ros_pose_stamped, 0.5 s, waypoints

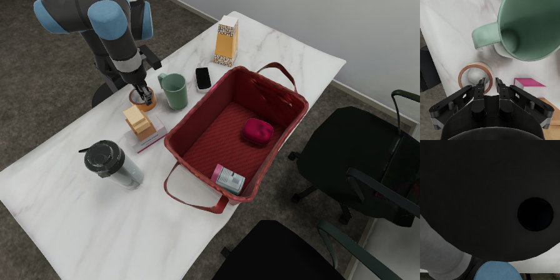R 296 -52 63, 0 0 -100, 99 -16 0, 26. Camera 770 -222 603, -31 33 -89, 74 67 -1
pose: {position: {x: 0.2963, y: -0.0516, z: 0.0625}, orientation: {x: 0.761, y: 0.648, z: -0.002, w: 0.001}}
gripper: {position: 0.0264}

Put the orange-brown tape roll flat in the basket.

pose: {position: {x: 0.2965, y: -0.0516, z: 0.0376}, orientation: {x: 0.761, y: 0.648, z: -0.001, w: 0.001}}
gripper: {position: 0.0261}
